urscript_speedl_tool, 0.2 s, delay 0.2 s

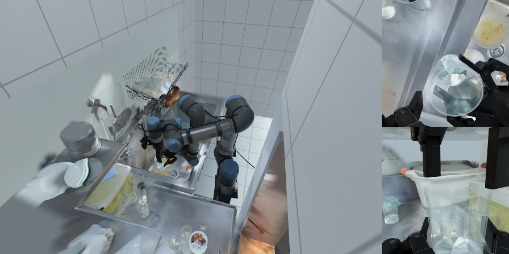R -206 1049 832, -53 1 -85, -85 1 53, 61. L -200 993 839, 3 100 2, -9 -1 100, 81. Camera 1604, 0 66 76, 100 0 0

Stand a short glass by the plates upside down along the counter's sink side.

speedl(in_tool([-0.002, -0.001, -0.001, -0.02, 0.01, 1.97]), a=5) # right
rq_move(196) # right
speedl(in_tool([-0.008, 0.002, -0.059, -0.08, -0.29, -0.38]), a=5) # left
rq_move(19) # left
